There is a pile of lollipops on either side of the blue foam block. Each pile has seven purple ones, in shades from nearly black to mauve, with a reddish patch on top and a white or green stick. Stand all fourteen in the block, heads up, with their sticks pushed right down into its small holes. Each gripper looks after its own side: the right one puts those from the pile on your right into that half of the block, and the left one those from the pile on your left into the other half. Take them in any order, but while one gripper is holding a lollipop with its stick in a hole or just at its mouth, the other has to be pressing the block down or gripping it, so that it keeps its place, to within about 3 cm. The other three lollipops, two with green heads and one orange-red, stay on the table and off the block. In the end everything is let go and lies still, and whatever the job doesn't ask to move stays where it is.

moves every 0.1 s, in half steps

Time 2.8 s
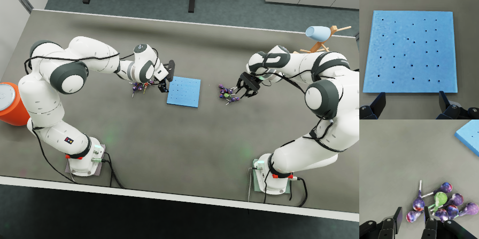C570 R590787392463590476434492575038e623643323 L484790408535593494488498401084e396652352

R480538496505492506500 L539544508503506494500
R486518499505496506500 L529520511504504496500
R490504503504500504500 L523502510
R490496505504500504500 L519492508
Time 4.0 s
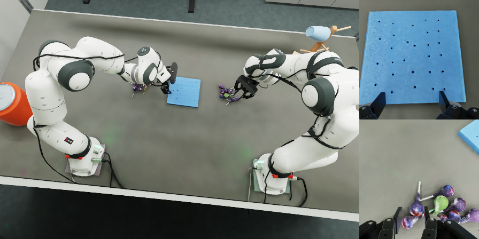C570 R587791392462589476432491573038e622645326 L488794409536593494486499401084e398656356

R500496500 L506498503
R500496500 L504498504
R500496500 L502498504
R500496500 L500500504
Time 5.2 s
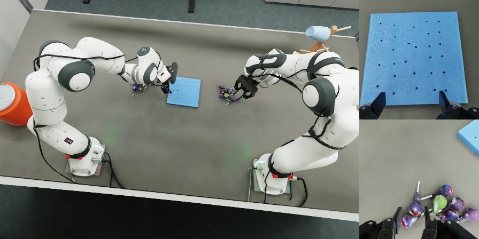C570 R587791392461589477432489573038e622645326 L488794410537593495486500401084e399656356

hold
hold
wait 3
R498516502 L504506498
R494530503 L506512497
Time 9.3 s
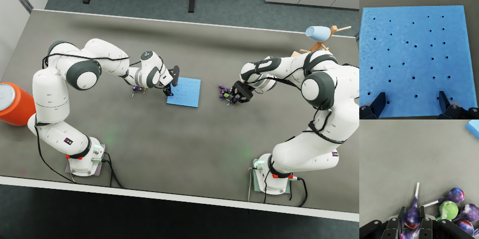C570 R585802390461589477432489573026e625649333 L491802409537593495486500401084e402661360

R502494500500500500473
R502494500500500500473
R502494500
R502494500
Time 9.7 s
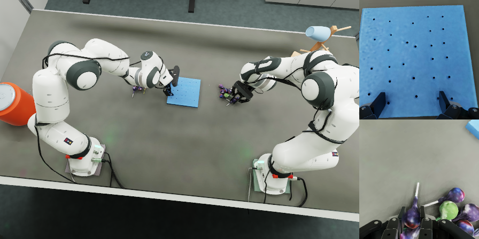C570 R585802390461589477432489573026e625649333 L491802409537593495485501401084e402661360

R502494500
R502494500
R500494500
R500494500
R500494498
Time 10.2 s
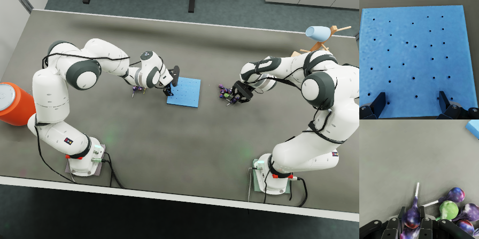C570 R585802390461589477432489573026e625649333 L491802409537593495485500401084e402661360

R500494500
R500494500
R500494498
R500494500
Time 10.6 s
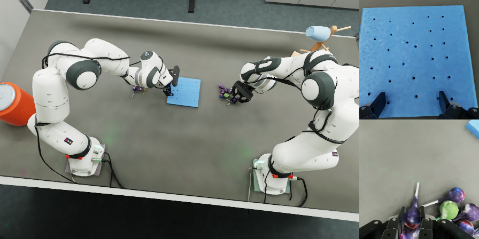C570 R585802390461589477432489573026e625649333 L491802410537593495486500401084e402661360

R500494498
R500494500
R500494500
R500494500
R500494500
R500494500
R500494498
R500494498
R500496498
R500496498
R500498496
R500498496
R500498496
R500498496
R500498496
R500498496
R500498496
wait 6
R502480500
R504460502
R496434504494510499490
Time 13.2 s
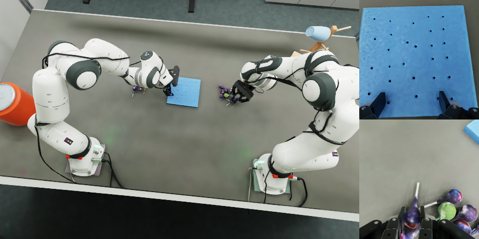C570 R584799390461589477433490573026e625648331 L491802410537593495486500401084e402661360

R491416507490520497490
R469418507475542492490
R451428511465560489490
R435446512457570486490
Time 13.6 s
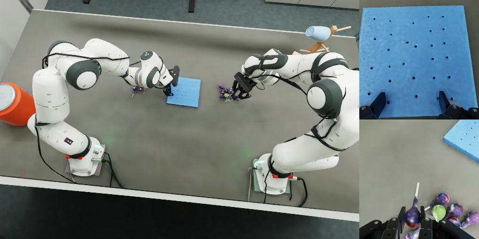C570 R580786389458587474451502587026e624644324 L491802410537593495486500401084e402661360

R421462517452574484490
R415472520450576485490
R414478522448576485490
R410480524446578485490
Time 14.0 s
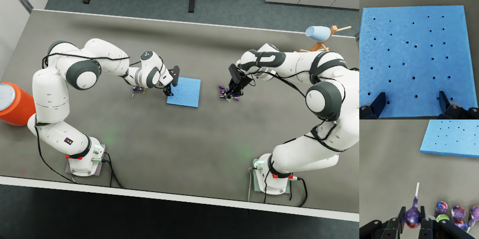C570 R570780388457585469489529595026e622643323 L491802410537593495486500401084e402661360

R408482529446578485490
R404486531444578485490
R402490531444576485490
R402494531442574483490
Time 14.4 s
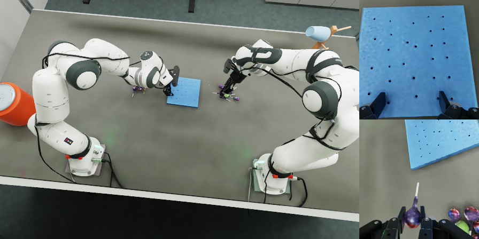C570 R559775389453581465530552580026e620645325 L491802410537593495486500401084e402661360

R402498531440574483490
R402502531440572481490
R403506533438572480490
R403512533438570478490
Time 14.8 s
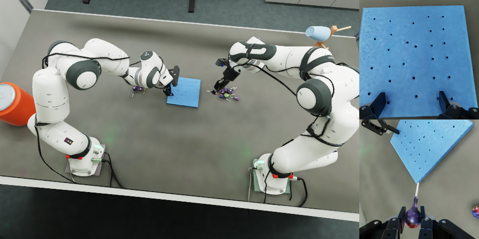C570 R548772390449576460562565544026e617647329 L491802410537593495486500401084e402661360

R401514533438570478490
R400518531437568476490
R400520531435568476490
R400520529433566474490
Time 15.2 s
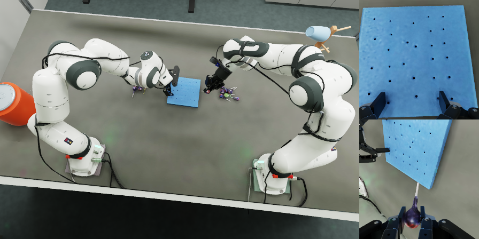C570 R536772391445570455579561498026e614652334 L491802410537593495486500401084e402661360

R400520531433564472490
R400522531433562470490
R398524532433562470490
R396532526433560470490
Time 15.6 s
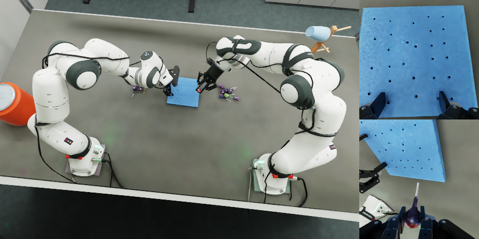C570 R525772392441565451580538454026e609657339 L491802410537593495486500401084e402661360

R396540522433558470490
R409552513452540480490
R424564507471524489490
R444562507486512497490
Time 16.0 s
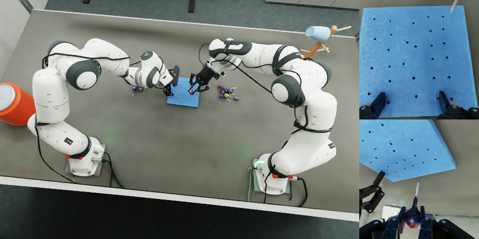C570 R515776390440560448573515433026e605662344 L491802410537593495486500401084e402661360

R457558510492508501490
R467546517498508502490
R472534523500506502490
R474528523502506502490
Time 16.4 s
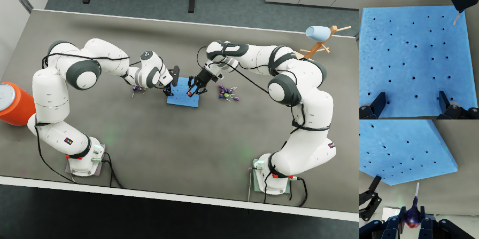C570 R513779389439559446572513432026e603665345 L491802410537593495486500401084e402661360

R474524523502506502490
R476524520502506502490
R476526520
R476526520
R476526520
R476526520
R476526520
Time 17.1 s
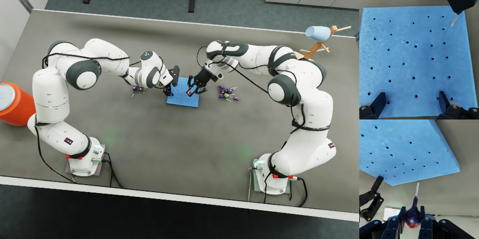C570 R512780390438559448572514432026e603665346 L491802410537593495486500401084e402661360

R479524516
R485520511
R493512507
R496504504
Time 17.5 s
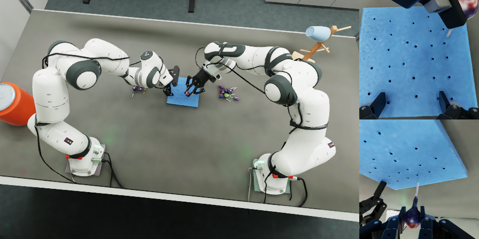C570 R510783391438559448571514431026e601668347 L491802410537593495486500401084e402661360

R498498504
R500498504
hold
hold
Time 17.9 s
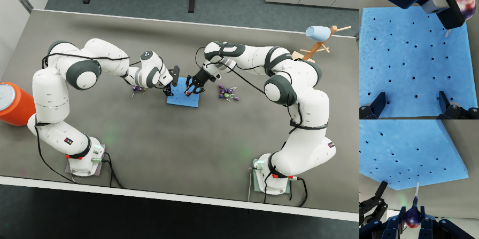C570 R510782392438559449570514430026e601668347 L491802410537593495486500401084e402661360

hold
hold
hold
hold
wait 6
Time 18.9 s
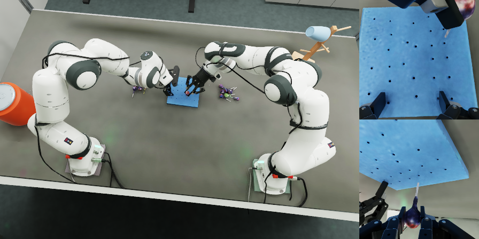C570 R510782392437559449571515431026e601668347 L491802410537593495486500401084e402661360

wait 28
R496498498
R492498497
R492502497
R494506499
R496508500
R496510502
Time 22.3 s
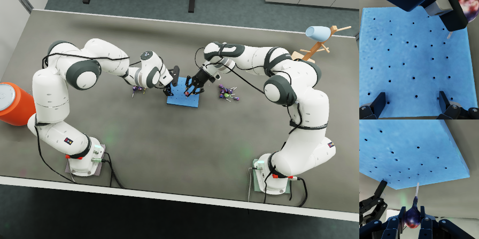C570 R509783391438559448571514431026e601668347 L491802410537593495486500401084e402661360

R498512502
R496512504
R496512504
R497512506
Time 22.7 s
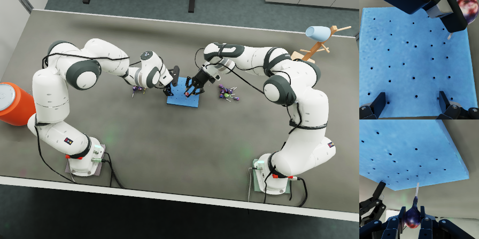C570 R509784391438558448571514431026e601668347 L491802410537593495486500401084e402661360

R497512506
R497512506
R495512509
R495512509
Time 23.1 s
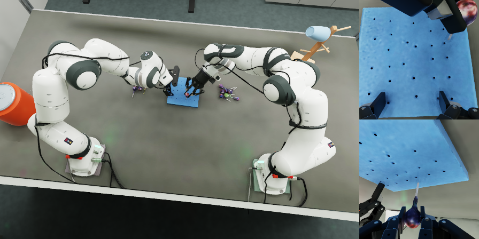C570 R510785391438558448571514431026e601669347 L491802410537593495486500401084e402661360

R495512509
R495512509
R495514509
R495514509
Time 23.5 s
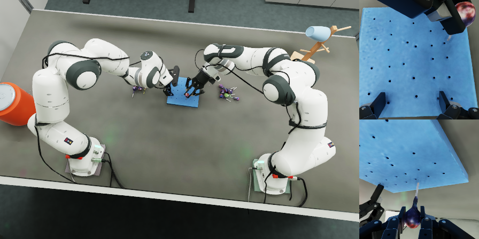C570 R510786391438558448571514431026e601669348 L491802410537593495486500401084e402661360

R495514509
R495514509
R493512511
R493510511
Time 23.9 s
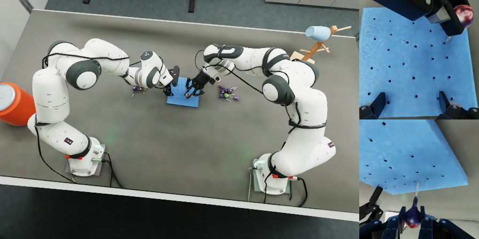C570 R510787390438558448571514431026e600670348 L491802410537593495486500401084e402661360

R493508511
R493508511
R493508511
R493508511
R493508509
R495508509
R497506506
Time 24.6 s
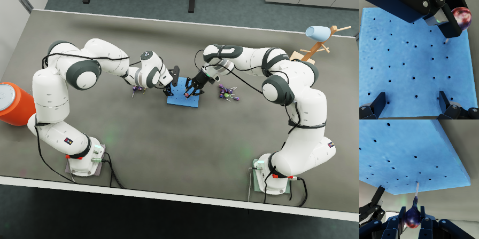C570 R509787391437558448571515431026e600670348 L491802410537593495486500401084e402661360

R498506504
R498506504
R498506504
R498506504
R498506504
R498506502
R498506502
R500508502502498502490
R500508504504496504490
R502508504506494503490
R502508504507494505490
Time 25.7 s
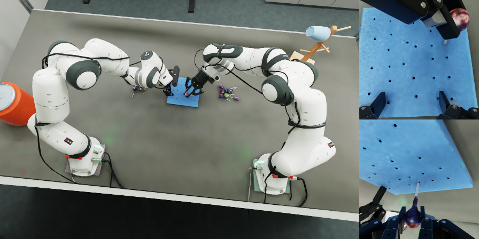C570 R509787392437559449571517432026e600670348 L491802410537593495486500401084e402661360

R502506502507492505490
R504508502507492505490
R504508502500498500490
R504508502493504495490
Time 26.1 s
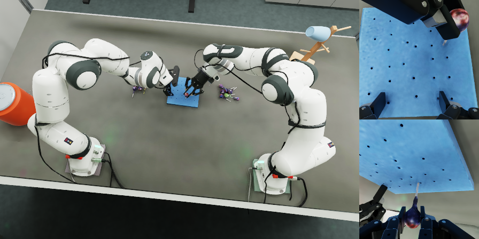C570 R509787392437559449572520434026e600670348 L491802410537593495486500401084e402661360

R504506502487510489490
R504506502483514486490
R506508499491506493490
R508508497500498500490
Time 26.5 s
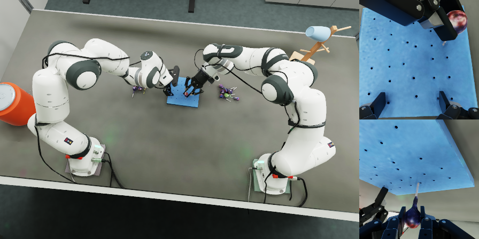C570 R508787393437558449570515431026e600671349 L491802409537593495486500401084e402661360

R508508497507492505490
R508508497511486509490
R508508497504494504490
R508508499496502496490
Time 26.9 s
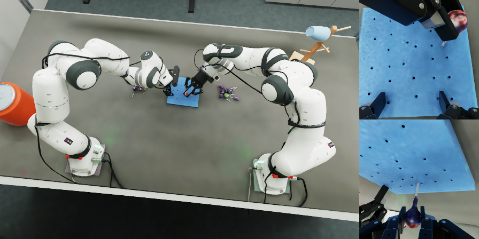C570 R508787392437558449572520434026e600671349 L491802409537593495486500401084e402661360

R510508499489508491490
R510506499485512487490
R510508497487510487490
R512508497489508491490
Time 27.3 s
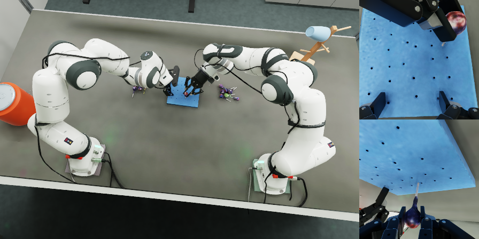C570 R508787393437558449570515430026e600671349 L491802409537593495486500401084e402661360

R512508495493504493490
R512508495493502495490
R512508495495502494490
R512508495495502494490
R512508495495502494490
R512506495495502494490
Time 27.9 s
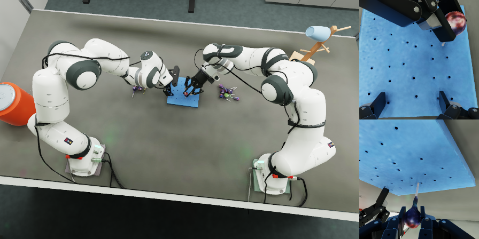C570 R508787393436558449569514429026e600671349 L491802409537593495486500401084e402661360

R512506495495502494490
R512506495495500494490
R512508495
R513508493493504493490
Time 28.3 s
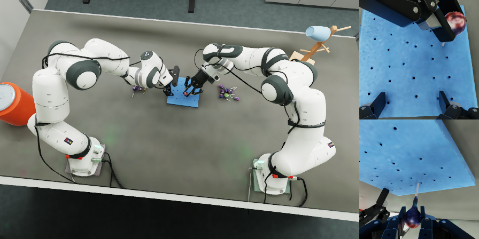C570 R508787393436558449569513429026e600671349 L491802409537593495486500401084e402661360

R515508493489506491490
R515508493487508489490
R515508491487510487490
R515508491485510487490
